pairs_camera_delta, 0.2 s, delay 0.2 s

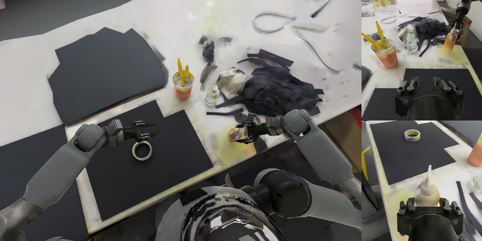R 270 72 1000, -65 22 73, 3 -95 30, 62. L -113 38 915, 71 -10 70, 44 84 -33, 40. Camera 1056, 0 -36 -93

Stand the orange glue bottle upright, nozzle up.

R: position x=-1 y=+7 z=+18 rotation rx=-3.4 ry=-0.2 rz=+3.7 grip=-41 | L: position x=-3 y=+9 z=-11 rotation rx=+0.0 ry=+0.7 rz=+1.9 grip=+1
